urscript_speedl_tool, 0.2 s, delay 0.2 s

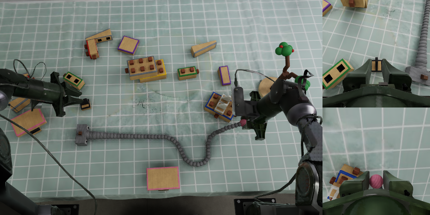R 262 794 274, -17 99 0, -1 0 -100, 24. L -267 786 356, 62 76 17, 27 0 -96, 20. Camera 856, 0 93 38, 100 0 0

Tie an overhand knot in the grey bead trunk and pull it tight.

speedl(in_tool([-0.124, 0.006, -0.109, 0.36, -0.10, -0.06]), a=5) # right
rq_move(255) # right
speedl(in_tool([0.000, 0.000, 0.000, 0.00, 0.00, 0.00]), a=5) # left
rq_move(206) # left
